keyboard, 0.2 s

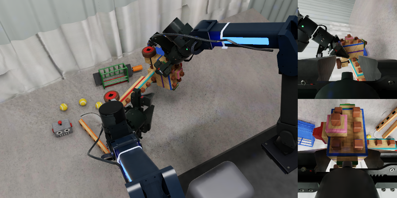R 46 785 718, -43 86 28, -58 -3 -81, 63. L 5 730 525, 49 28 82, -1 95 -32, 45. Camera 1037, 0 81 59, 100 1 0

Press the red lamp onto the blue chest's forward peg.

R> d3 f1 w2 i5 q6 l3 x41
